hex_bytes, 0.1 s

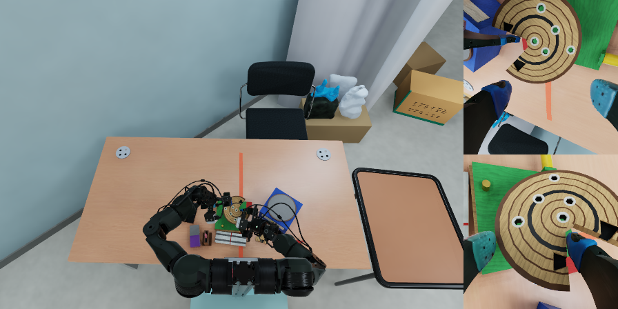R 38 1222 368, -63 62 47, 21 -44 87, 64. L -46 1138 408, 46 88 10, -89 46 7, 72. Camera 1320, 0 86 51, 100 0 0

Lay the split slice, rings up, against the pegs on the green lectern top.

8287CA8517A383C96FBFD8008008008008008003B4
